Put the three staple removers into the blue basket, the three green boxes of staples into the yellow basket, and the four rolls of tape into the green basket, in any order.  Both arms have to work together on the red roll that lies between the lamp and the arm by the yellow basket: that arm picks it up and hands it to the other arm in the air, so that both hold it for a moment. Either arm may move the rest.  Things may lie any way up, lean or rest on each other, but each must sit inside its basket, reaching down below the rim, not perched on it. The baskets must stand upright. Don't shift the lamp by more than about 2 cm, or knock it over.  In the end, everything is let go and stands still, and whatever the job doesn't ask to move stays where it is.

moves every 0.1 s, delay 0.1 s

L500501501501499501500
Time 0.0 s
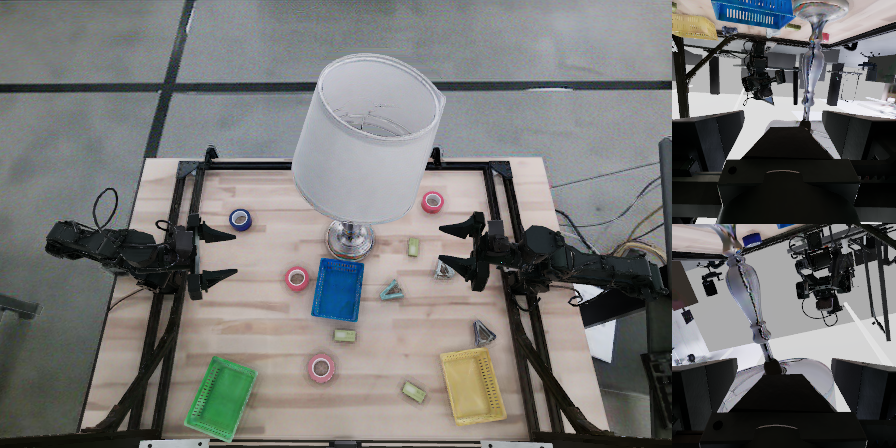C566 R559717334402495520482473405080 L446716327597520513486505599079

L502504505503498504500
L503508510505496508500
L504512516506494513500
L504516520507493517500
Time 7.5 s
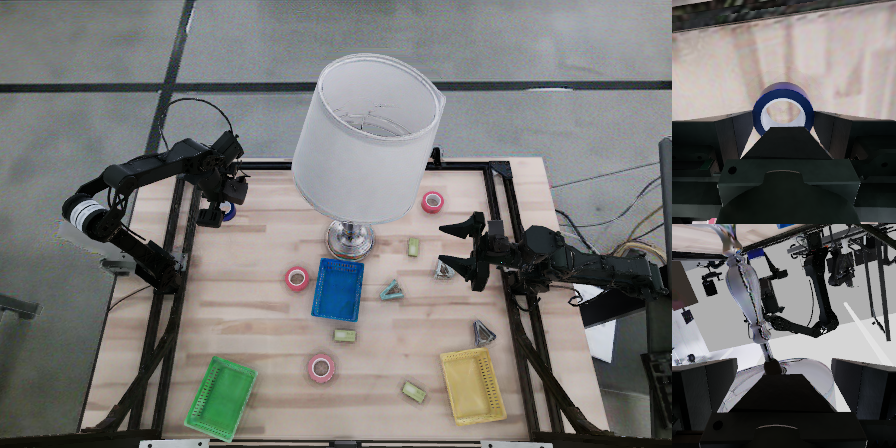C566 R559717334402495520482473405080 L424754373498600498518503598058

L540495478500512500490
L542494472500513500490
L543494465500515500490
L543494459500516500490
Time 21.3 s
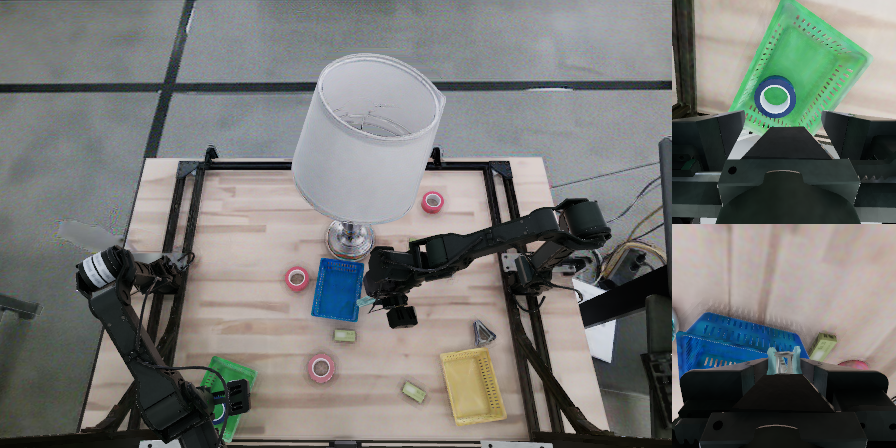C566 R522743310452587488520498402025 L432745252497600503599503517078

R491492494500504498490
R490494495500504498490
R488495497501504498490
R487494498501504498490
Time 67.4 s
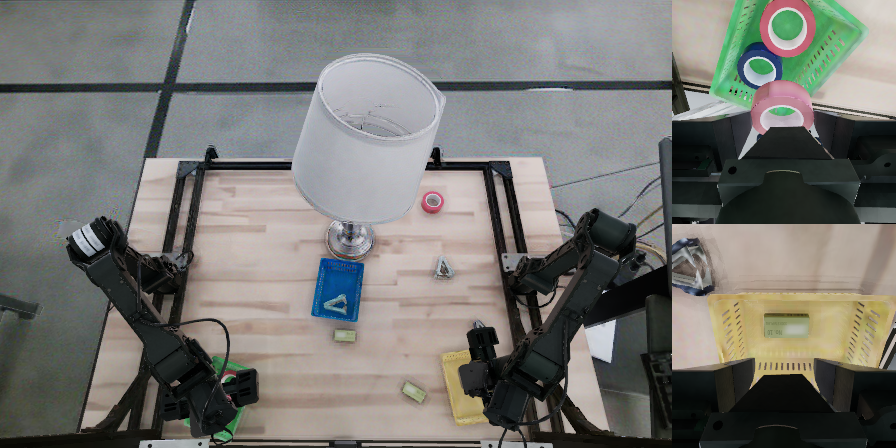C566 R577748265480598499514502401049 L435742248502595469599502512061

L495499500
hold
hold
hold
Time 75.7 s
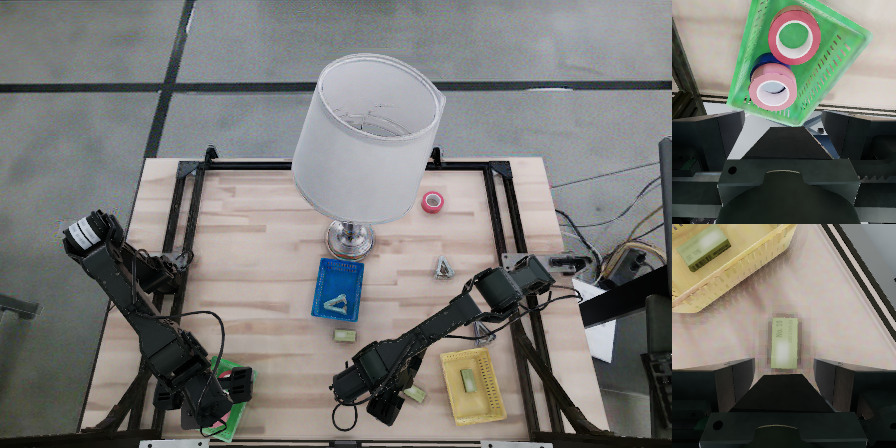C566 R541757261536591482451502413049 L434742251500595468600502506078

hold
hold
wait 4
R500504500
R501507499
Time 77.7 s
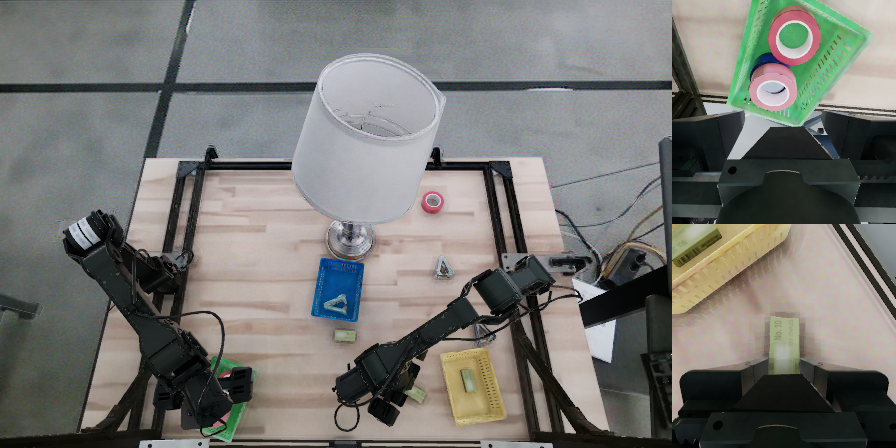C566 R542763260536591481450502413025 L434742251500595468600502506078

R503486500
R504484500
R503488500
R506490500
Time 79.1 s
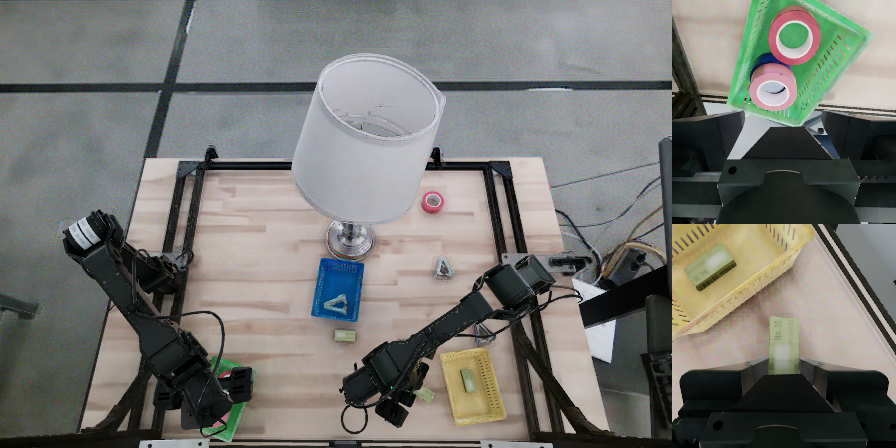C566 R546755260536592481450502413025 L434742251500595468600502506078

R503485500502500503490
R504486500502501503490
R504486500502501503490
R504490500
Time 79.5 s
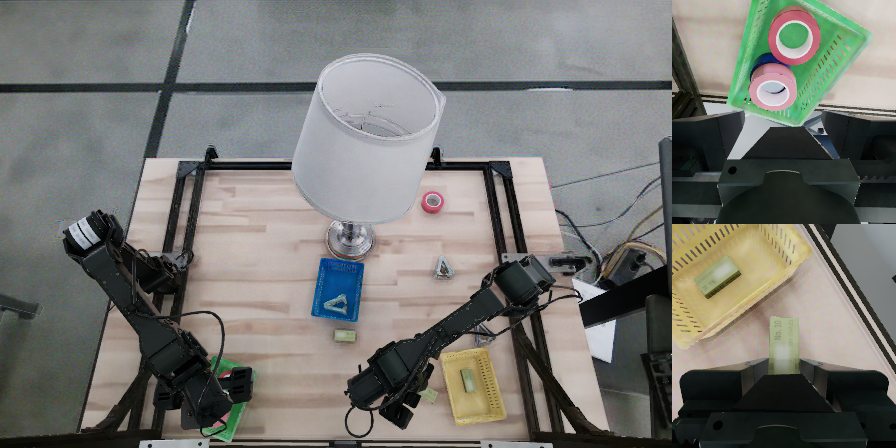C566 R547749260533593483450502413025 L434742251500595469600502506078

R506491500502501503490
R509491499502501504490
R512491500503501504490
R511491500503501504490
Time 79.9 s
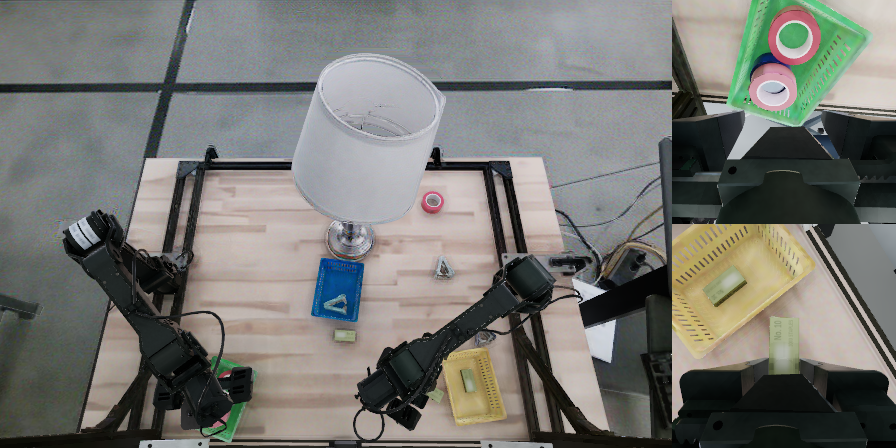C566 R550745260529595485449502414025 L434742251500595469600502506078

R510492500502501503490
R511494500502501503490
R512495500503501504490
R513494498503501504490
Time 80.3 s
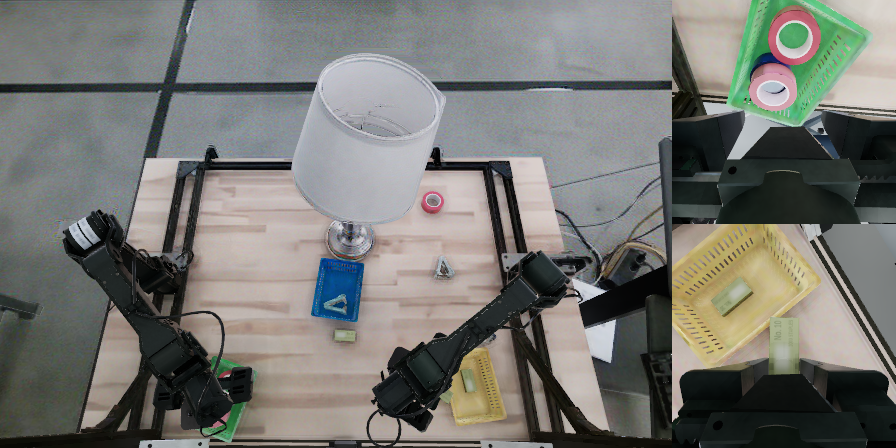C566 R554742259524596488448502415025 L434742251500595469600502506078

R513494499503501504490
R511495500502501503490
R512496500502500504490
R513497499502501504490
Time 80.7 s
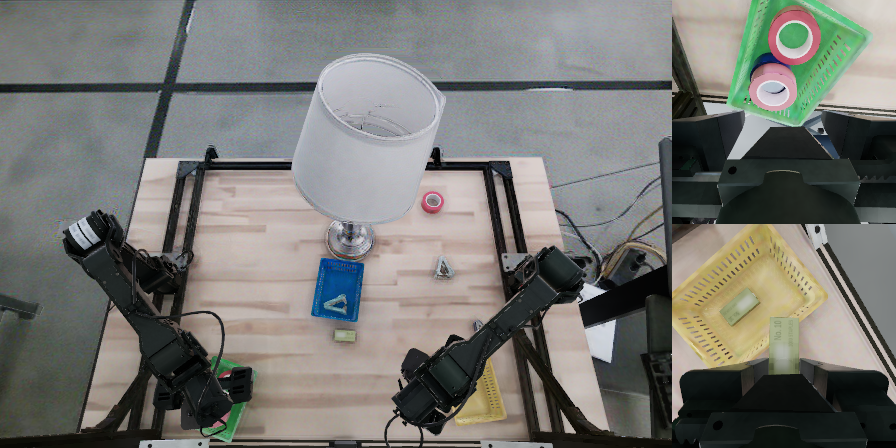C566 R559740259519598491447503415025 L434742251500595469600502506078

R514496499503501504490
R514497499503501504490
R512497500502501503490
R512500500502501503490
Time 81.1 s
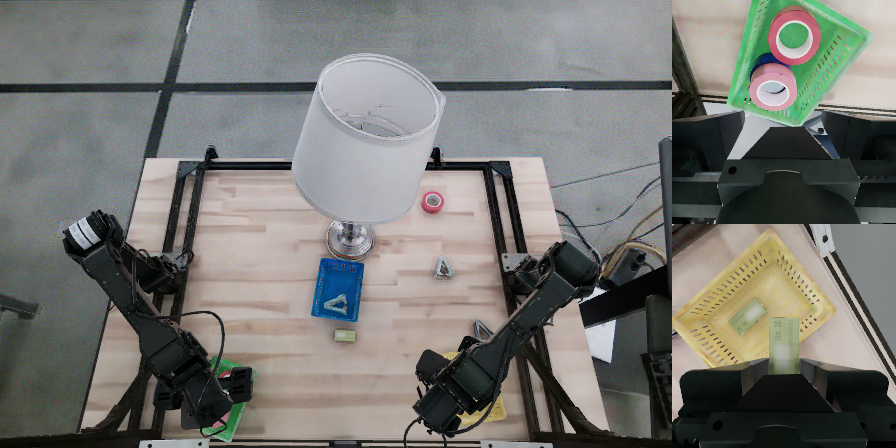C566 R565738258513599495446503416025 L434742251500595469600502506078

R513501499503501504490
R514502499503501505490
R515502499503501504490
R511502500502501503490
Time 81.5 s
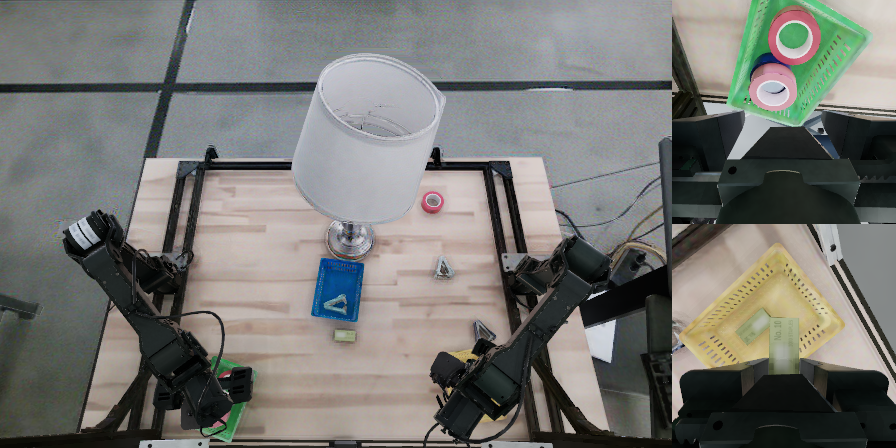C566 R570739258508600498446503416025 L434742251500595469600502506078

R507507500502501503490
R505511500502501503490
R504514500502500503490
R504514499502501503490
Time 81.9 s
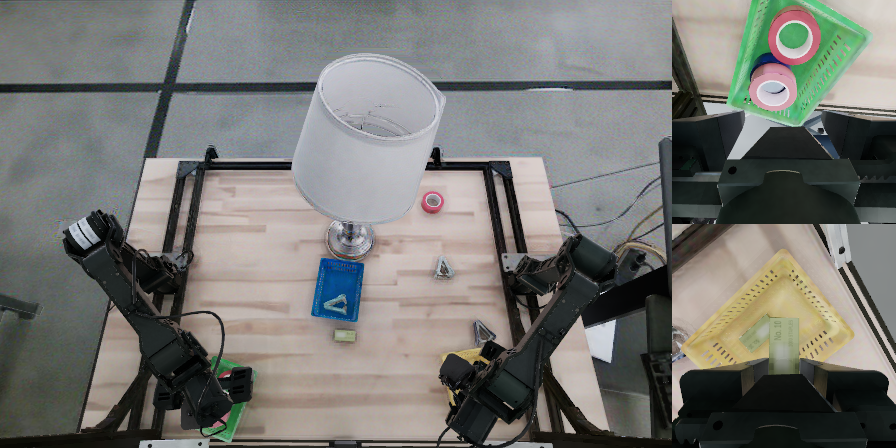C566 R573742258504600501445503417025 L434742251500595469600502506078

R503509500
R502510500
R500513500
R500516500
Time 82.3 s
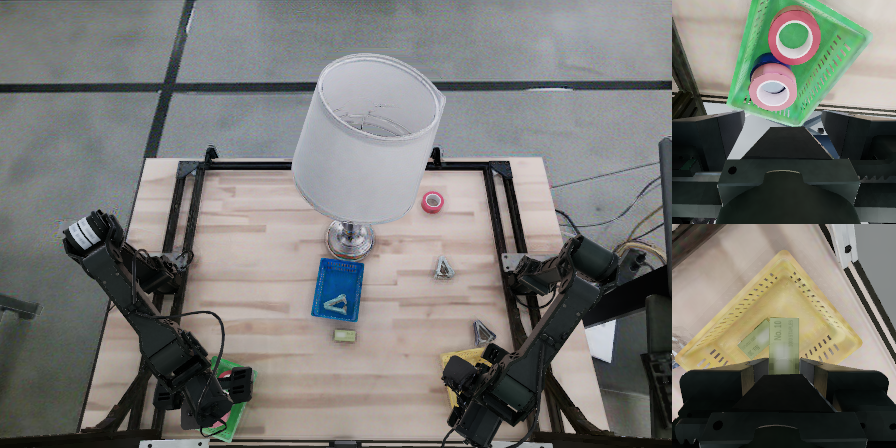C566 R574746257501600503444503417025 L434742251500595469600502506078

R500516500
R500513500
R500513500
R500514500
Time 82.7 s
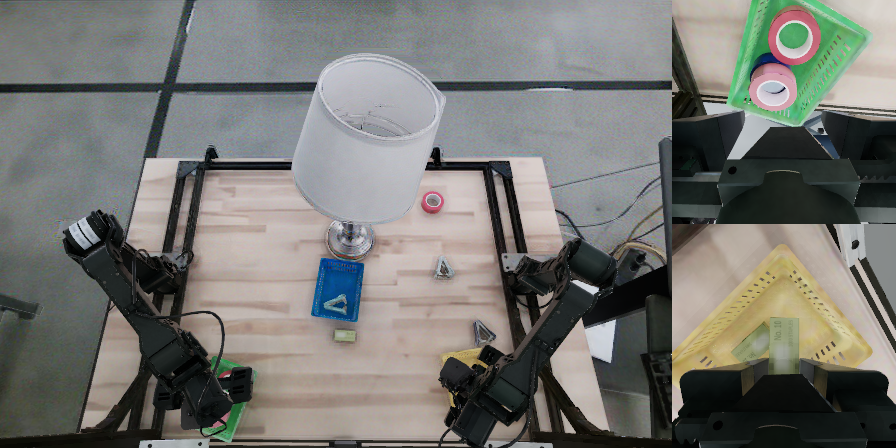C566 R574752257501600503444503417025 L434742251500595469600502506078

R501515501
R500510501
R500508500
R500510500
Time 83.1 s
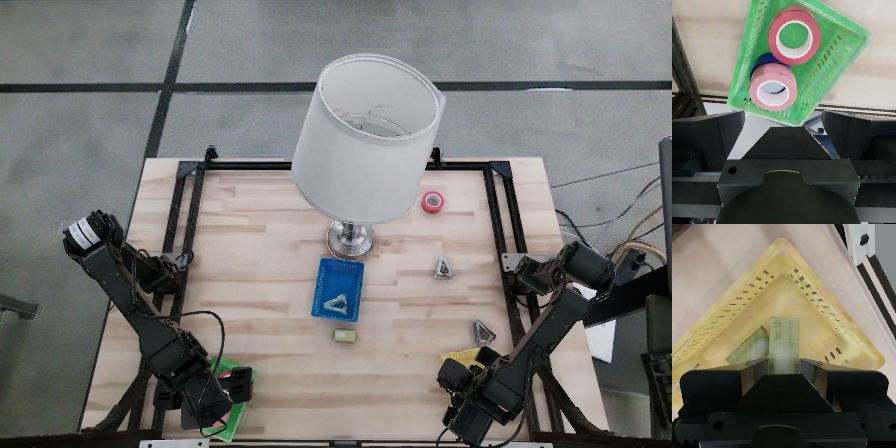C566 R574756258501600503444503417025 L434742251500595469600502506078

R500507500500500501514
R500503500500500501511
R500495502501500500509
R501488501
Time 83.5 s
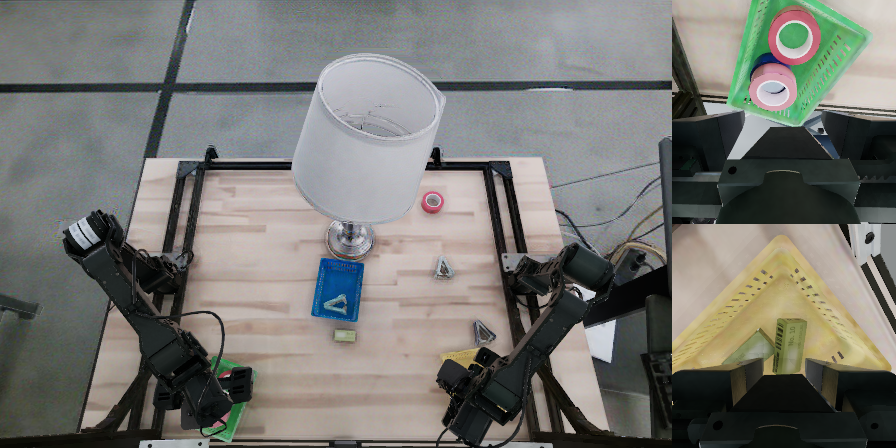C566 R574758257500600503444502417035 L434742251500595469600502506078

R500485500
R500485500
R500485500
R501485501
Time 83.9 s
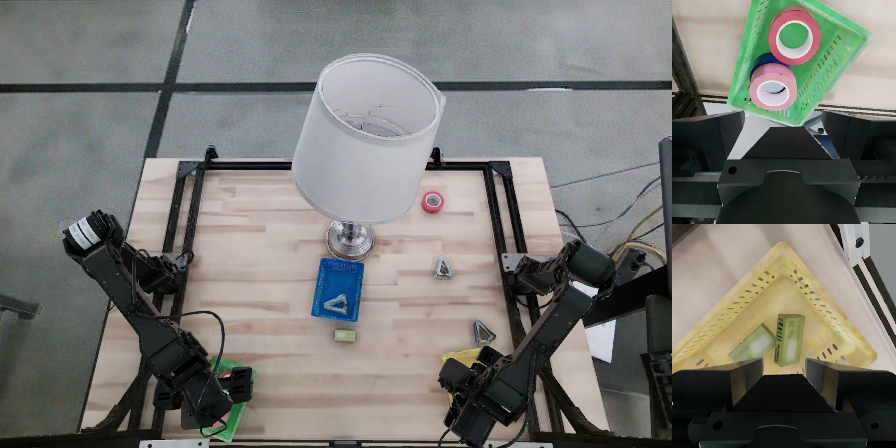C566 R574753257501600503444503417035 L434742251500595469600502506078

R501485501
R500488500
R500489502500500500534
R500487504500500500534
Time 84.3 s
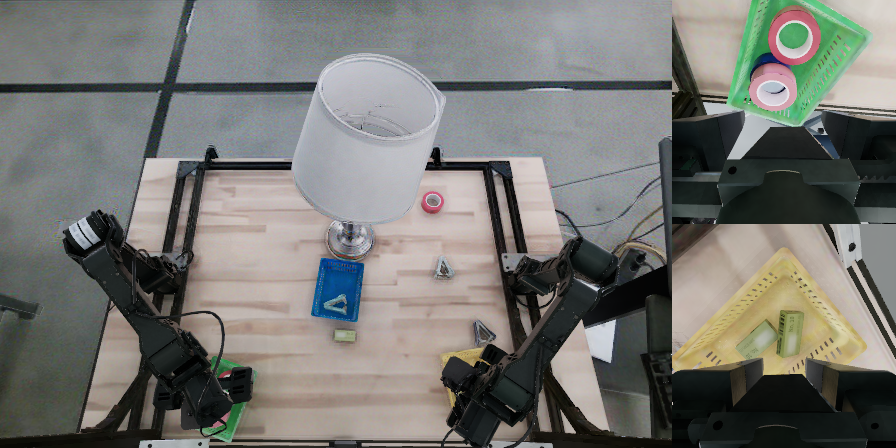C566 R574748258501600503444503417041 L434742251500595469600502506078

R500485504500500500522
R500491502
R500497501
hold
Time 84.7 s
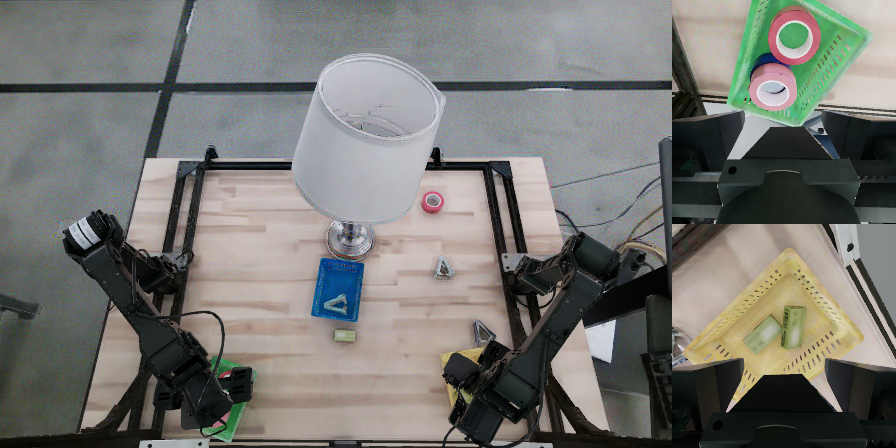C566 R574743259501600503444503417068 L434742251500595469600502506078

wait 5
R495502510502504501500
R484507536508515505500
R475512570515528509500
R474514599522538512500
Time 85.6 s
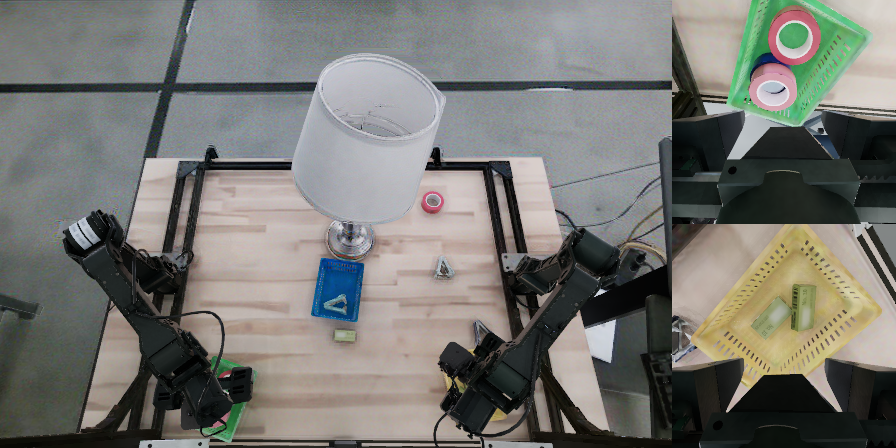C566 R571745268498599510434506425068 L434742251500595469600502506078

R484511614525542513500
R499508617527542514500
R513505604525538513500
R520502580521529510500
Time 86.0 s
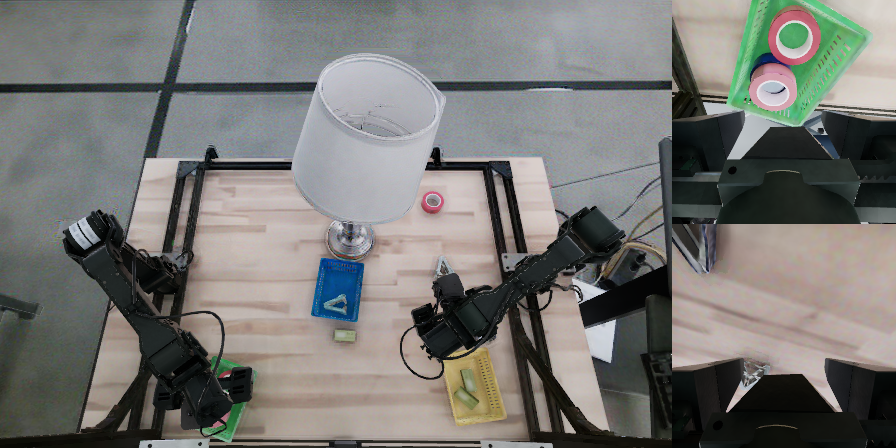C566 R566749311496589546403508476068 L434742251500595469600502506078

R516500548513517506500
R507500519506506502500
R501500504
hold
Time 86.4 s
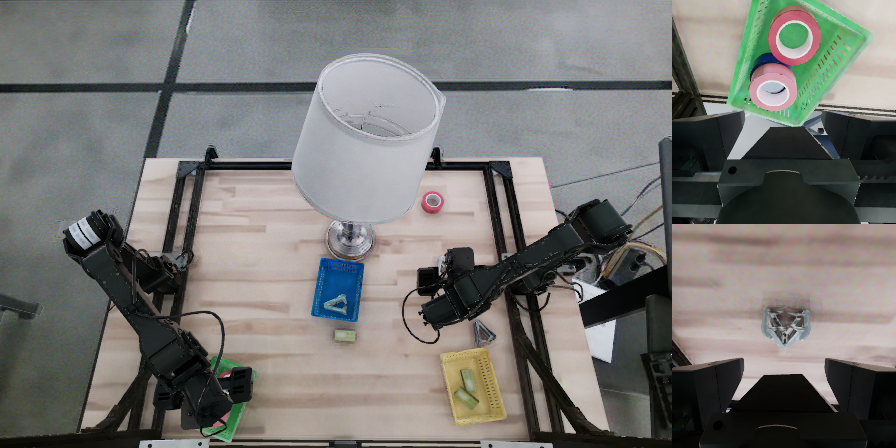C566 R571749327501580560400503497068 L434742251500595469600502506078

hold
hold
R500505502
R500509504
R501513505
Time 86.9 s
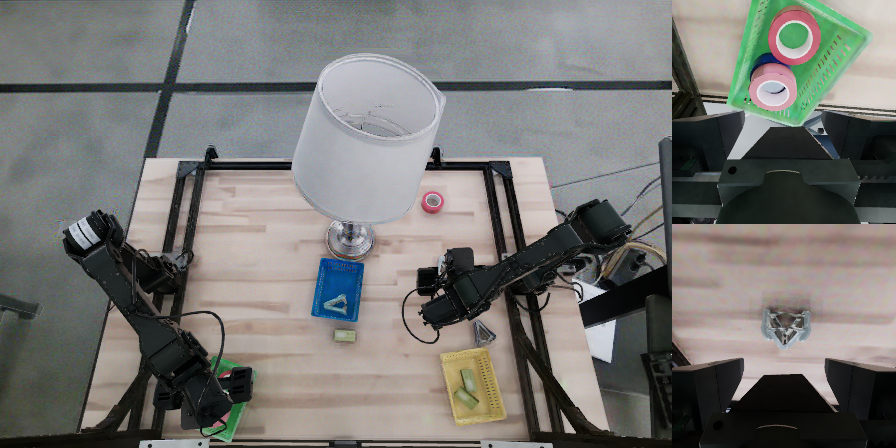C566 R571750328501580560400503497068 L434742251500595469600502506078

R500514505
R500515505
R499514505
R500510504
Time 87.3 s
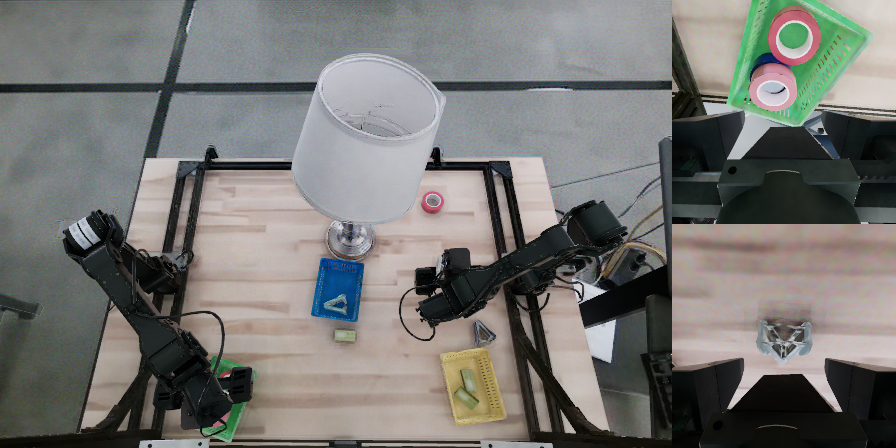C566 R571756330500580560400503497068 L434742251500595469600502506078

R500510504
R500512504
R500514505
R500508503
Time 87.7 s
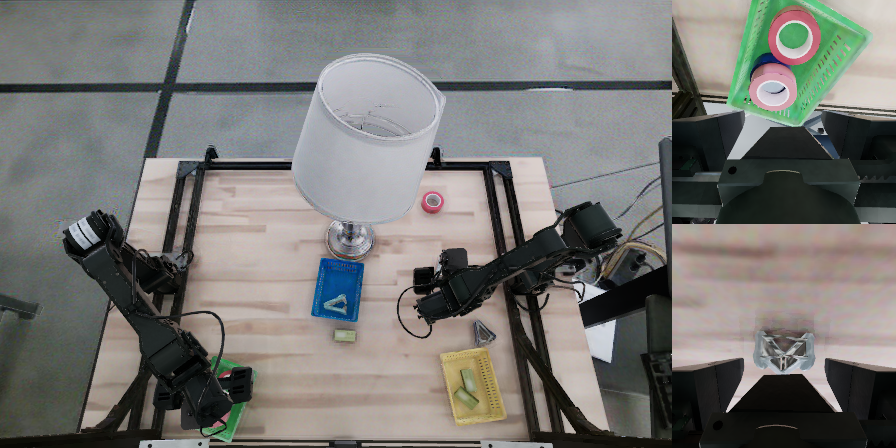C566 R571760331500580560400503497068 L434742251500595469600502506078

R501507503
R500509504
R501507503500500500460
R500502501500500500460
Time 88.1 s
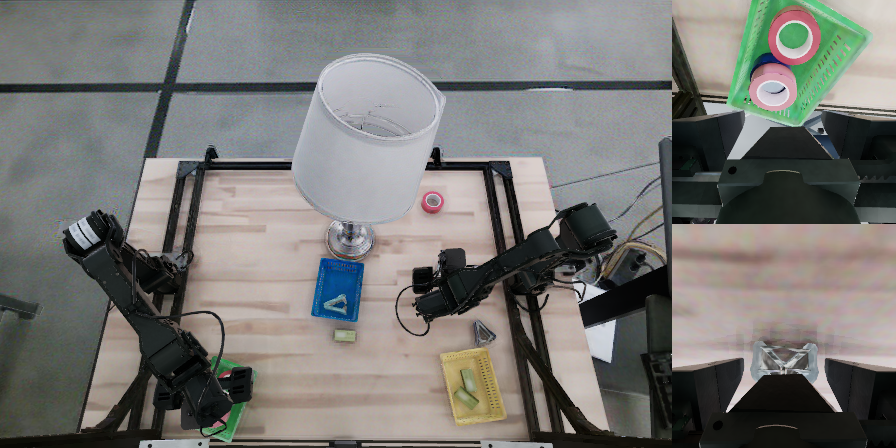C566 R571763333500580560400503497062 L434742251500595469600502506078

R501500500500500500460
R500499500500500500464
R500499500500500500476
R500500500500500500477
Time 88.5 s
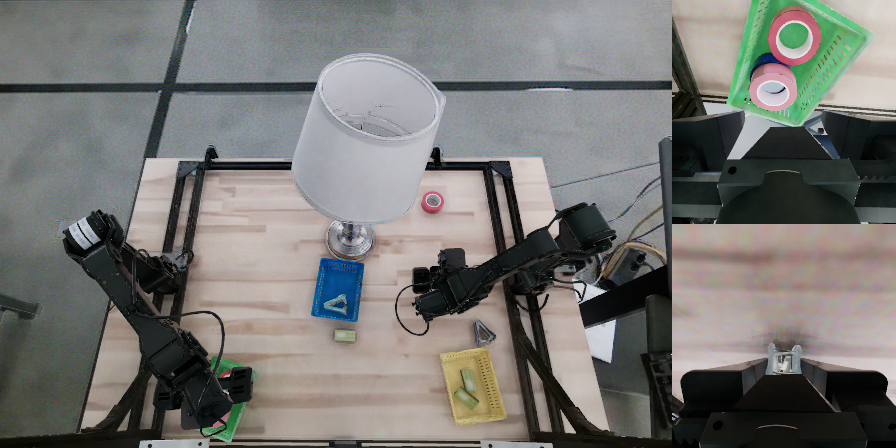C566 R571764333501580560400503497024 L434742251500595469600502506078

R499500500500501500477
R499499500500500500477
R500496499
R501493497
R498489497
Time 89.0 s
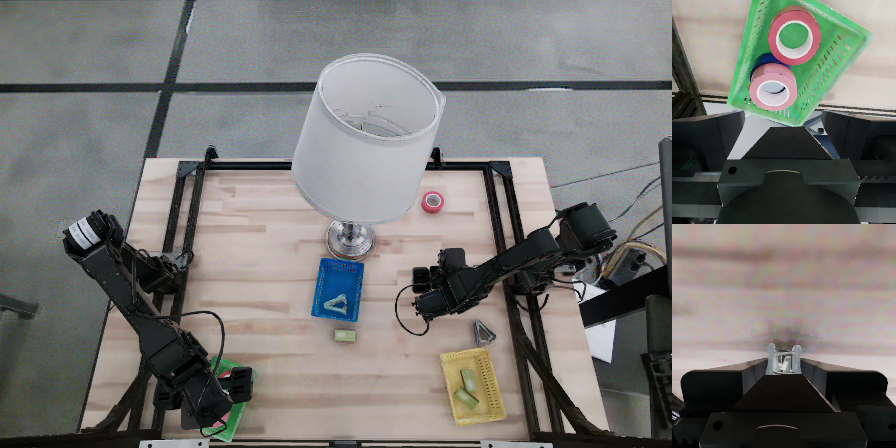C566 R571763333501580560400503497024 L434742251500595469600502506078

R495486497
R495486498
R496489498
R494491500
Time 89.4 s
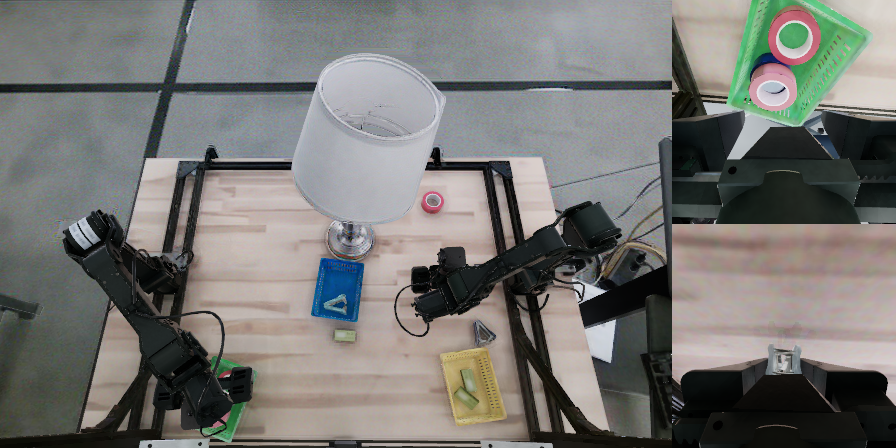C566 R570758332501580560400503497024 L434742251500595469600502506078

R491490501
R494494501
R498498500
hold
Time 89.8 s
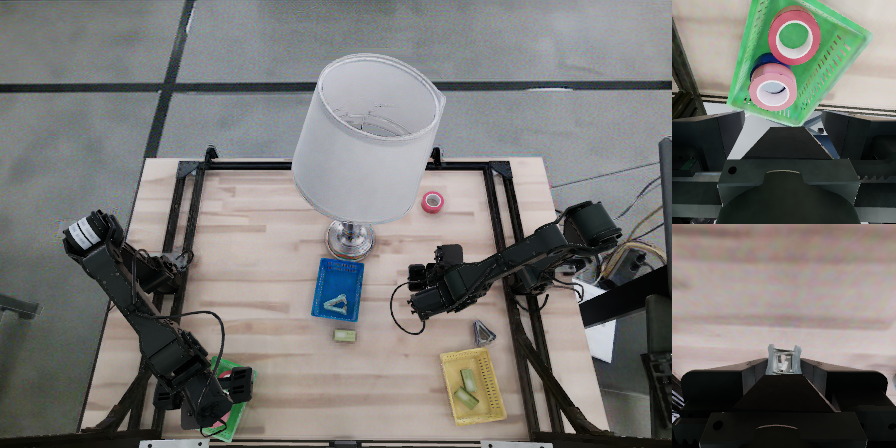C566 R567755332500580560400503497024 L434742251500595469600502506078

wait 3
R495498499
R490497499499499500490
R486496498
R485496497499497500490
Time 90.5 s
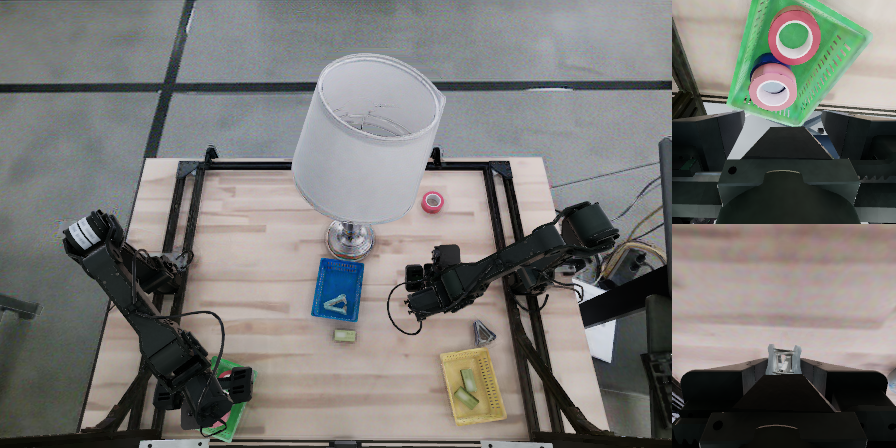C566 R565754331500580560400503497024 L434742251500595469600502506078

R485495497498497500490
R486495498498497500490
R488496498
R488496498499497500490
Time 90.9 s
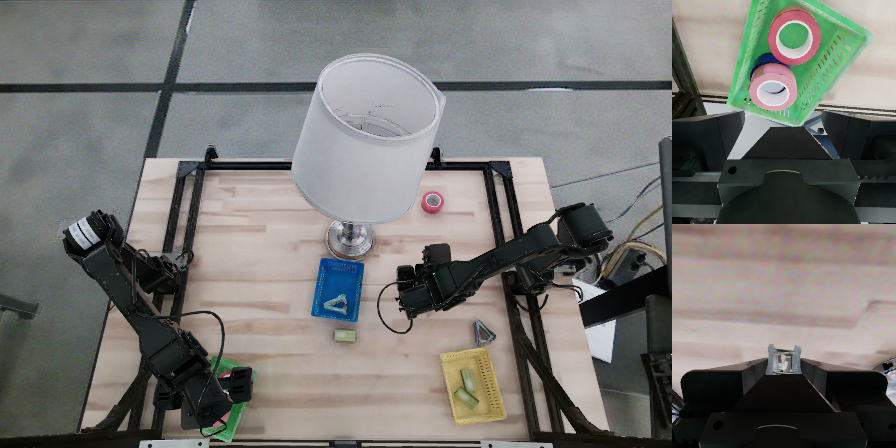C566 R559753330498581558400503493024 L434742251500595469600502506078

R487496498499497500490
R486495497499497499490
R485495497499497499490
R487496498499497500490
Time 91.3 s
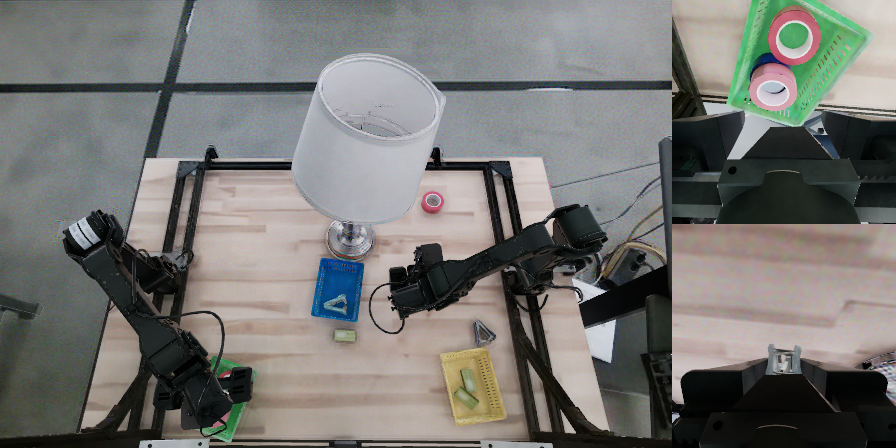C566 R554751329497582557401503489024 L434742251500595469600502506078

R487496498498497500490
R487495497498497500490
R486495497499497499490
R486495498499497499490
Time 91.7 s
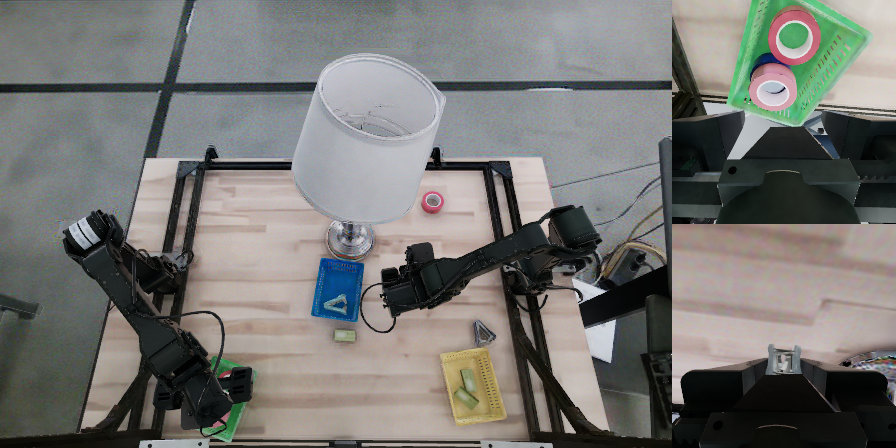C566 R549749329495583555401503485024 L434742251500595469600502506078

R487495498
R487496498499498500490
R486495498499497500490
R486495497498497500490
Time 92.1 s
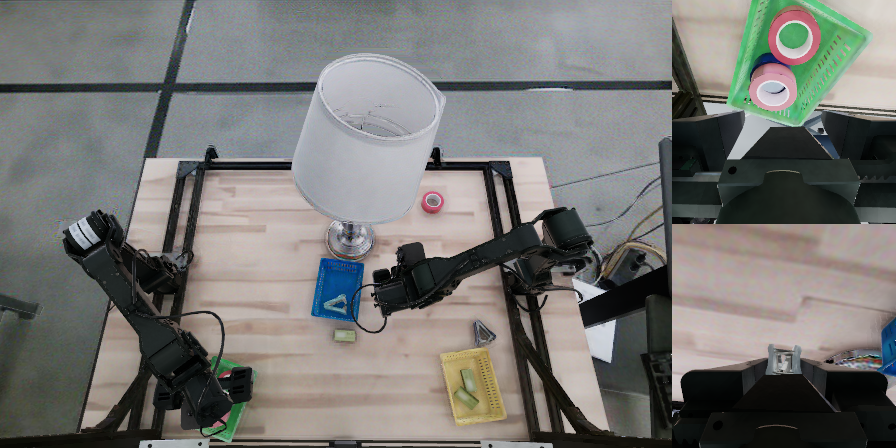C566 R544748328494584554402504482024 L434742251500595469600502506078

R486495497498497500490
R487496498499497500490
R487496498499497500490
R487495497499497499490
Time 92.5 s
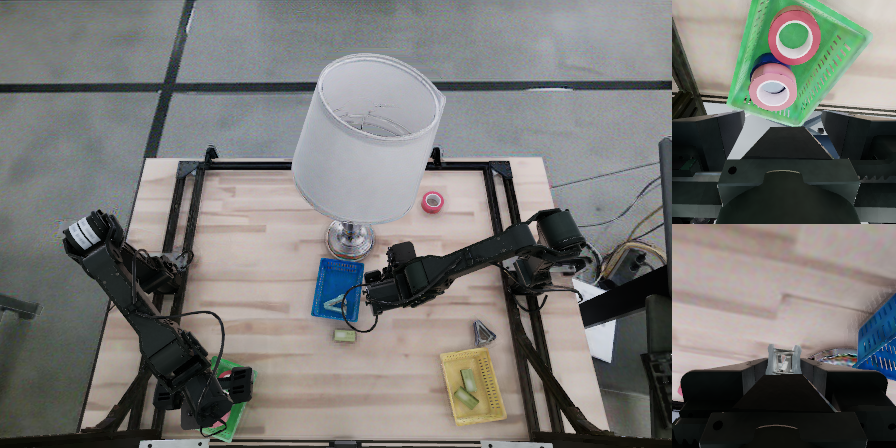C566 R539746327491585552403504477024 L434742251500595469600502506078

R486495497499497499490
R486495497499497500490
R488496498499498500490
R487496498499498500490
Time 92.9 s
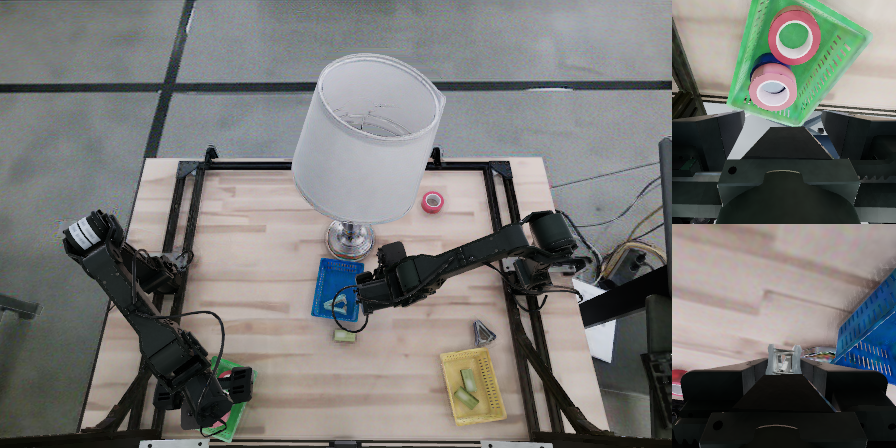C566 R533745326490586550404504474024 L434742251500595469600502506078

R486496498498497499490
R486495498498497499490
R486495498499497500490
R488496497499497500490
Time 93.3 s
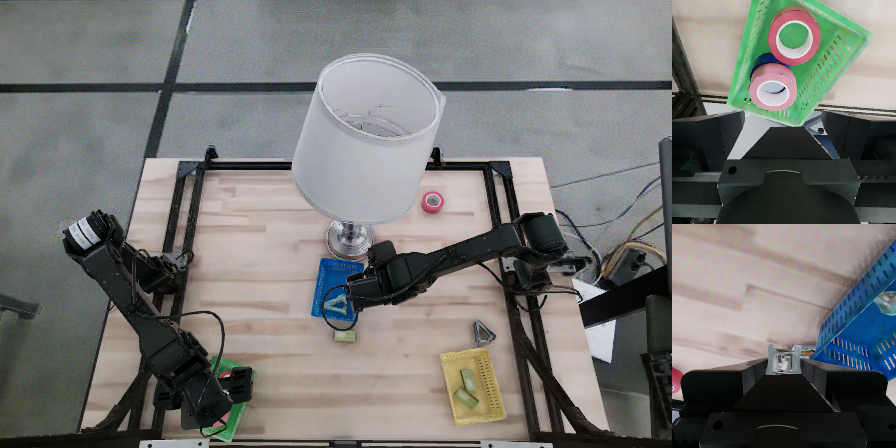C566 R528743325489587548405504470024 L434742251500595469600502506078

R487496497499497500490
R486495498499497499490
R485495498499497500490
R486496498498497500490
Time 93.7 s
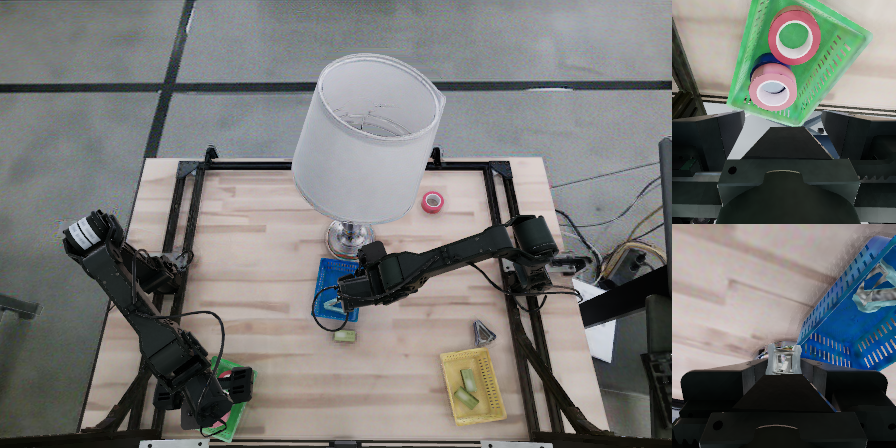C566 R523741324488588546406504466024 L434742251500595469600502506078

R488497498
R487497498499498499490
R486496498499497500490
R485497497498497500490
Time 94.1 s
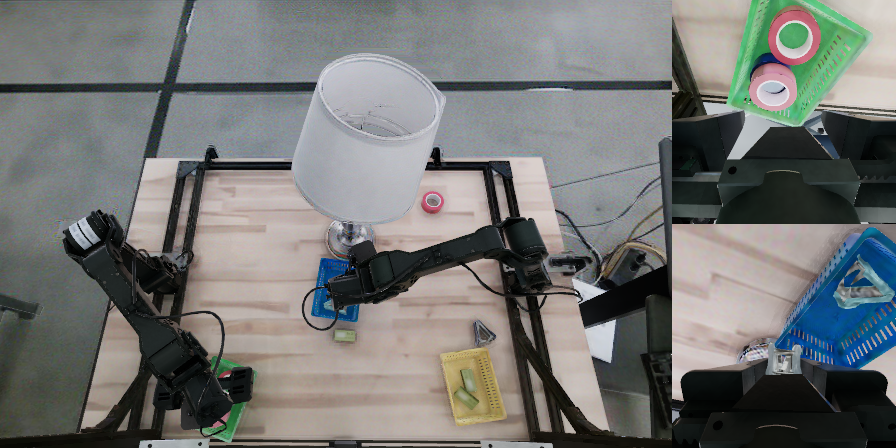C566 R517740323486589544407504463024 L434742251500595469600502506078

R485497497498497500490
R487498498
R487499498499497500490
R486500498499496500490
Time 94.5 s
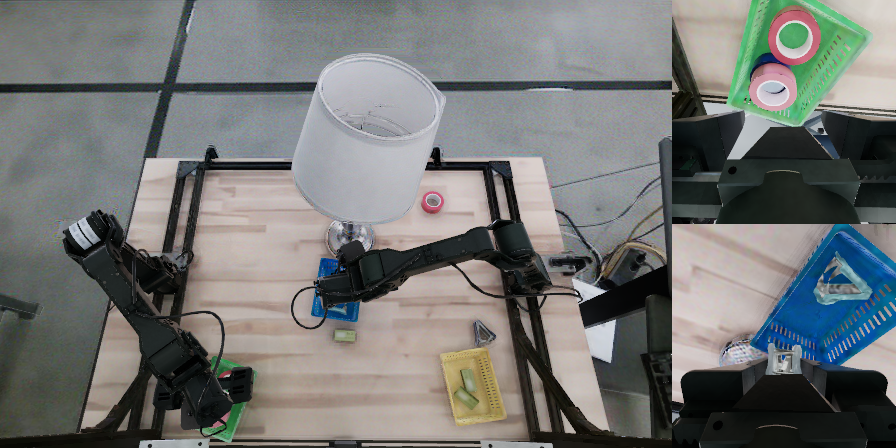C566 R512740322485590541408503460024 L434742251500595469600502506078

R485500498499497499490
R485500499499497499490
R487501499
R489505499499498500490
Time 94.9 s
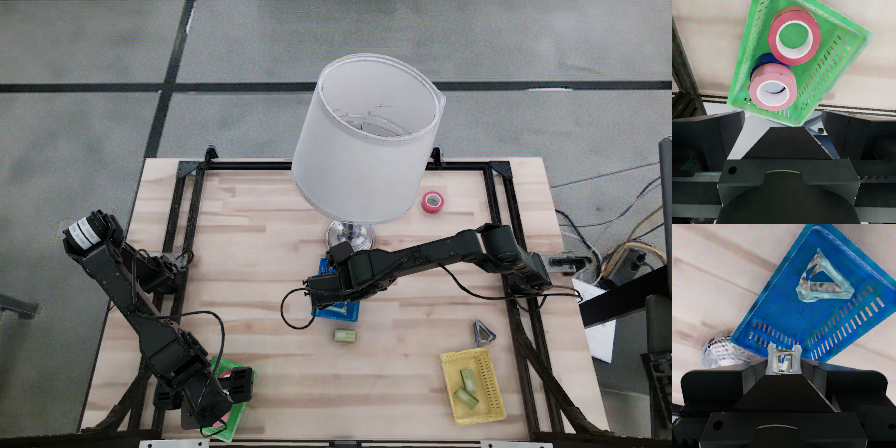C566 R506740322484591539410504456024 L434742251500595469600502506078

R491510501499498500490
R492512502499498500490
R491513501499498500490
R494509501
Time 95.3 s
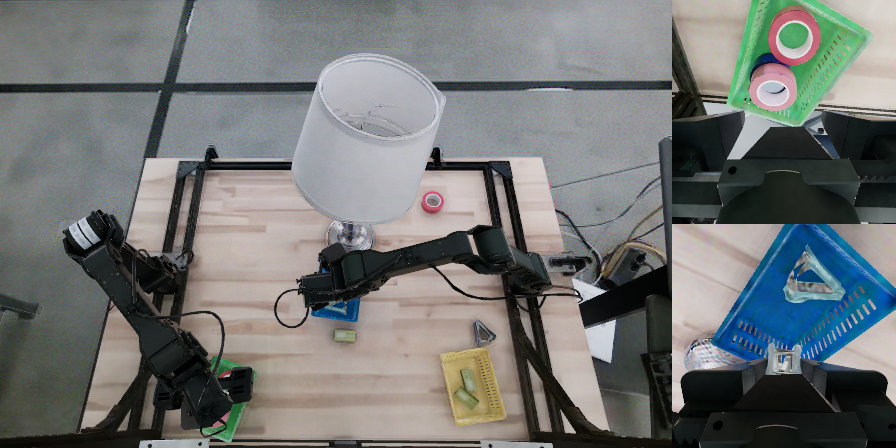C566 R503744322483591538411503454024 L434742251500595469600502506078

R496510501
R498511502
R499515503
R498515503
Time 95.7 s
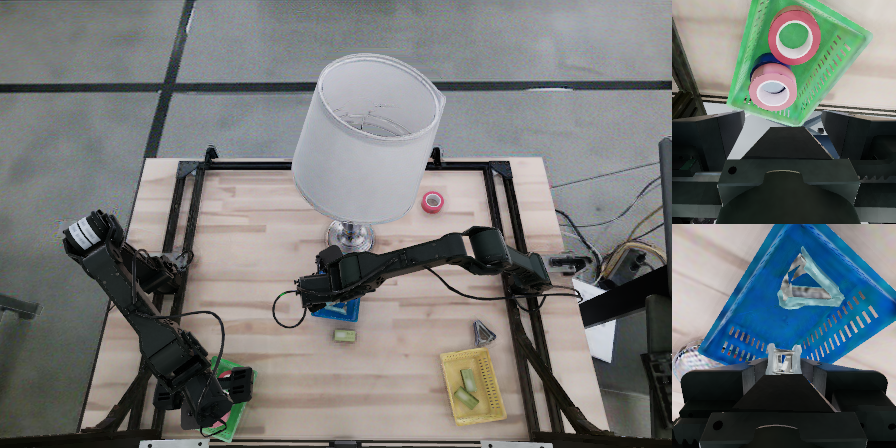C566 R501748322483591537412503453024 L434742251500595469600502506078

R498512502
R498512502
R499514502
R498515502
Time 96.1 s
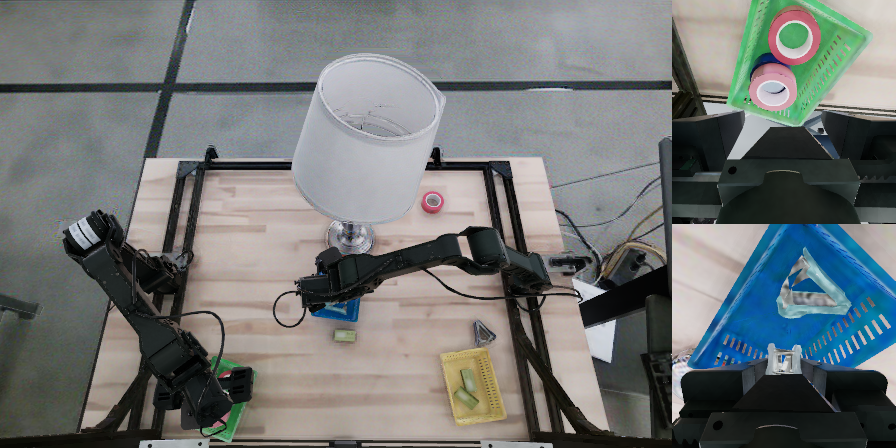C566 R501754323483591537412503453024 L434742251500595469600502506078

R499510502
R499507502
R499509501
R499507501500499500529
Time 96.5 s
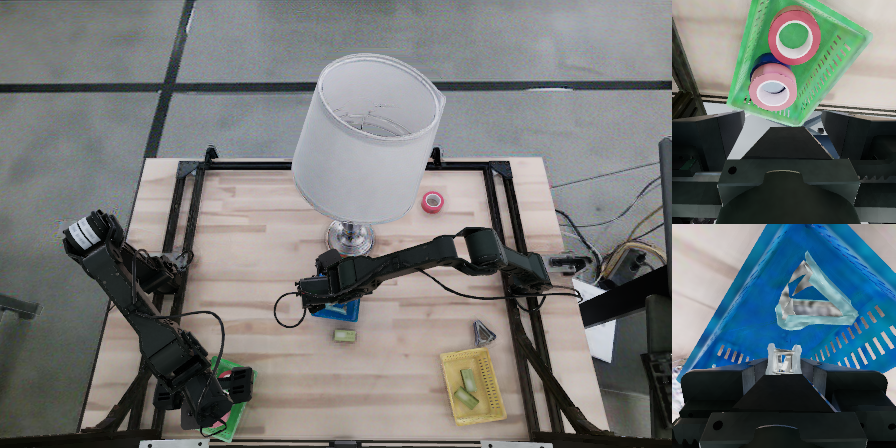C566 R500758324483591537412503453024 L434742251500595469600502506078

R499503501500499500529
R499499501500500500525
R500499500500500500506
R500493499
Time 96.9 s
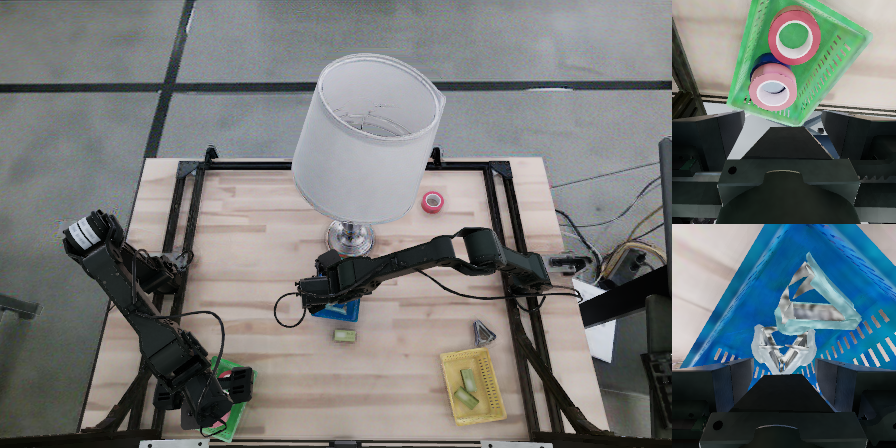C566 R500759324483591537412503452052 L434742251500595469600502506078

R502489498
R501484497
R501484498
R501484498
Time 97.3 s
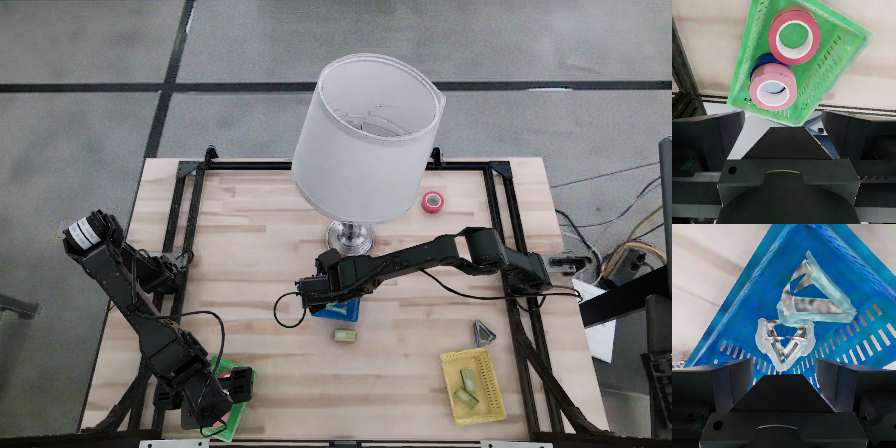C566 R501755323483591537412503452052 L434742251500595469600502506078

R501484498
R501484498
R501488499
R502488498500500500516
